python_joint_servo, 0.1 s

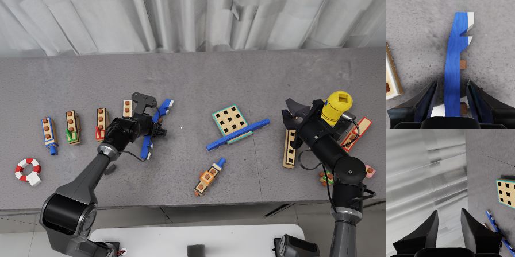R joints -18 61 -54 71 43 30, 349 -258 248, 89 36 -29, -36 13 -92, 31. L joints -19 99 -72 -2 37 2, 414 149 21, 46 -17 -87, -35 -94 0, 42. Camera -6 -8 888, 42 1 -91, -2 -100 -2
right.servo_j([-0.314, 1.068, -0.948, 1.231, 0.744, 0.523])
right.gripper.move(0.031)
left.servo_j([-0.329, 1.722, -1.260, -0.031, 0.651, 0.029])
left.gripper.move(0.042)

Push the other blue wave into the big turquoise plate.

right.gripper.move(0.032)
left.servo_j([-0.331, 1.736, -1.262, -0.032, 0.637, 0.033])
